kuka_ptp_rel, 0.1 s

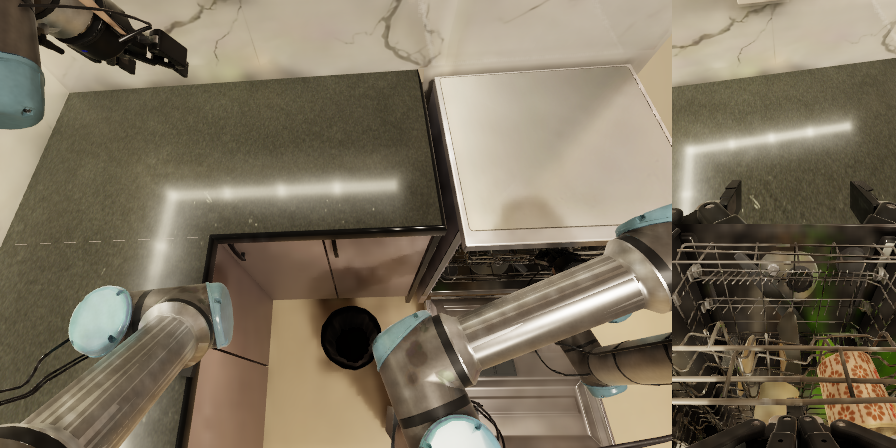R joints 28 -19 108 -198 -46 -64, 602 -549 627, 69 25 -68, -35 94 0, 0. L joints -75 -55 -112 -77 84 -168, 383 302 1280, 45 10 -89, 19 -98 -1, 88. Camera 33 -155 1662, 40 21 -89, 33 -94 -7

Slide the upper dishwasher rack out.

R: PTP_REL {A1 -0.37, A2 -0.08, A3 0.38, A4 0.06, A5 0.12, A6 -0.51}
R: GRIP(0.0)
